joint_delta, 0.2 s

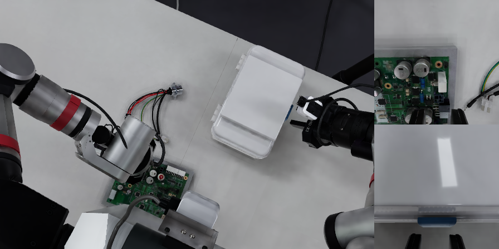R joints -65 -31 44 -16 64 -68 -28, 427 -159 100, 3 70 -71, 100 -4 1, 25. L joints -63 52 -95 -117 -142 -64 81, 174 156 73, 0 0 -100, 100 5 0, 22. Camera 146 16 1166, 14 6 -99, 41 -91 0

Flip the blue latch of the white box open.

R548480438390598526578499 L500500500500500500500499
